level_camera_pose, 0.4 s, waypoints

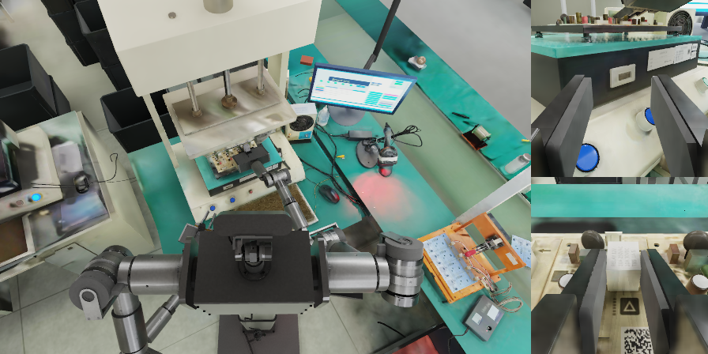R -98 1237 841, -40 40 83, 90 1 43, 15. L -226 1283 512, 35 -7 93, 94 0 -35, 26. Camera 1401, 1 88 48, 100 -1 0
R476809460460540583590501543015 L444821378535493593594500465026

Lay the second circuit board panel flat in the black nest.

R476810461460539583590500543029
